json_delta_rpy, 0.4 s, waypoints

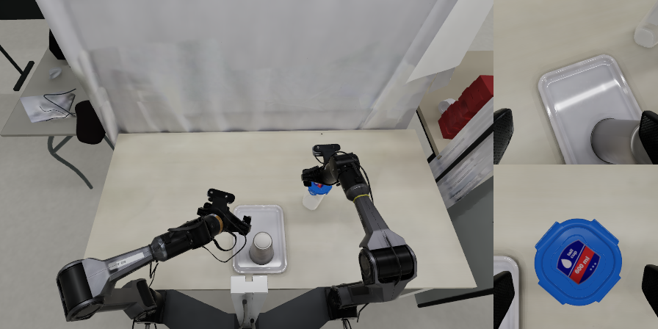R 349 -262 219, 32 2 -95, 4 -100 0, 99. L 227 35 229, 51 -33 -79, -41 -91 11, 98. Camera -104 -16 1066, 52 1 -85, -2 -100 -2

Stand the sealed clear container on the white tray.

{"right": {"position": {"x": 10.0, "y": 0.2, "z": -50.8}, "rotation": {"roll": 0.0, "pitch": 0.0, "yaw": 0.5}}, "left": {"position": {"x": 0.2, "y": 0.0, "z": 0.1}, "grip": 1.00}}
